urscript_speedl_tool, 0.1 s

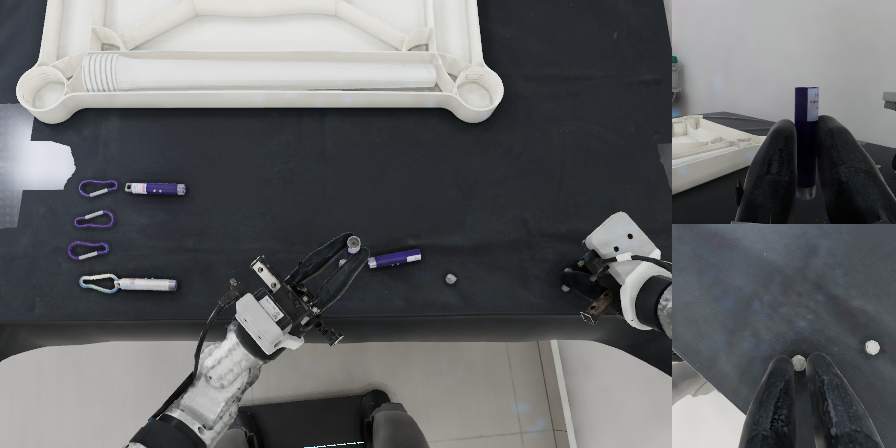R 295 694 133, -37 83 41, 75 2 66, 8. L 28 587 132, 70 -35 62, 66 -1 -75, 12. Camera 719, 3 96 26, 100 -3 0

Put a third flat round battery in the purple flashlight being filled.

speedl(in_tool([-0.007, -0.006, 0.001, 0.00, 0.00, 0.00]), a=5) # right
rq_move(244) # right
speedl(in_tool([0.000, 0.000, 0.000, 0.00, 0.00, 0.00]), a=5) # left
rq_move(255) # left
